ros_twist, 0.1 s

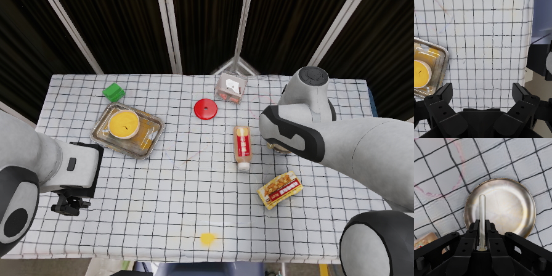R 618 -274 68, 3 -4 -100, -40 -92 3, 8. L 332 248 308, 2 -1 -100, -100 -1 -1, 85. Camera 245 -22 853, 37 1 -93, 6 -100 1

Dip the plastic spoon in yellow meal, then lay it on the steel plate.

right_twist: {linear: {x: -0.007, y: -0.051, z: -0.032}, angular: {x: -0.02, y: -0.01, z: -0.02}}
right_gripper: {position: 0.000}
left_twist: {linear: {x: 0.000, y: 0.000, z: 0.000}, angular: {x: 0.00, y: 0.00, z: 0.00}}
left_gripper: {position: 0.085}
